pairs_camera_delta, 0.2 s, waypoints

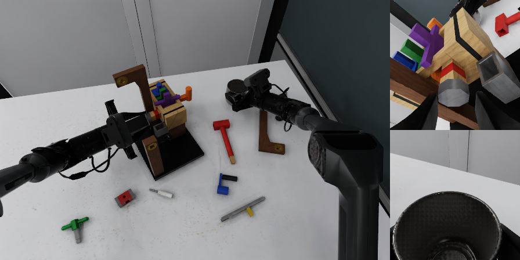R 143 -134 810, -59 -37 72, 78 -51 37, 74. L -145 -26 670, 72 -38 59, 33 92 19, 35. Camera 646, 0 -58 -81

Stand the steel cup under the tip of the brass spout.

R: position x=-15 y=-18 z=-29 rotation rx=+1.5 ry=-2.8 rz=-2.6 grip=-41 | L: position x=-15 y=+4 z=-18 rotation rx=+1.1 ry=+0.1 rz=+0.4 grip=-1
